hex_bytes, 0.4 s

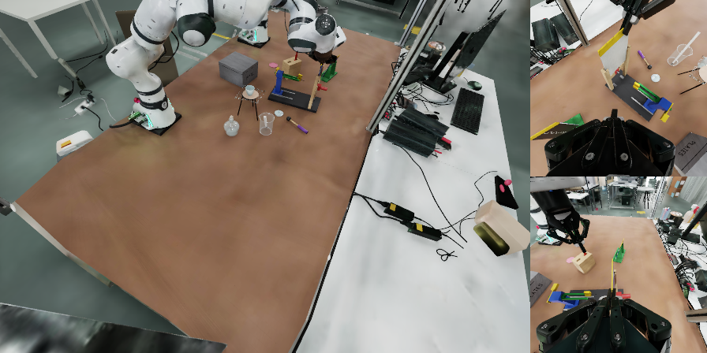R 320 598 1122, 25 72 65, 94 -1 -35, 4. L 273 622 1319, 15 90 -40, -94 1 -34, 0. Camera 876, 5 81 58, 100 -7 0

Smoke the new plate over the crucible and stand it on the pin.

7FB7FC80B800800800FFB800800800800800800FED
